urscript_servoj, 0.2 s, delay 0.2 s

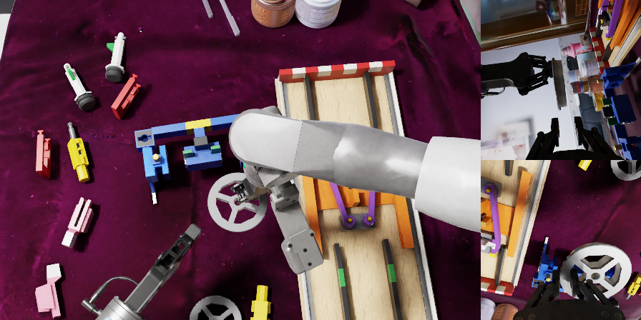R joints 106 17 -112 -94 -11 -42 59, 383 -4 198, 7 3 -100, -50 87 -1, 14. L joints -40 66 113 -123 38 43 46, 316 93 185, 82 -57 2, 8 8 -99, 21. Camera 126 13 1113, 32 2 -95, 6 -100 0
servoj([1.8562, 0.3036, -1.9608, -1.6384, -0.1917, -0.7329, 1.0239]) # right
rq_move(207) # right
servoj([-0.6902, 1.1561, 1.9788, -2.1496, 0.6572, 0.7582, 0.8087]) # left
rq_move(180) # left

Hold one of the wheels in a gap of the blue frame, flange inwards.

servoj([1.8725, 0.2580, -1.9735, -1.6195, -0.1538, -0.6993, 1.0245]) # right
rq_move(255) # right
servoj([-0.6305, 1.1229, 1.9559, -2.1510, 0.5951, 0.8052, 0.8756]) # left
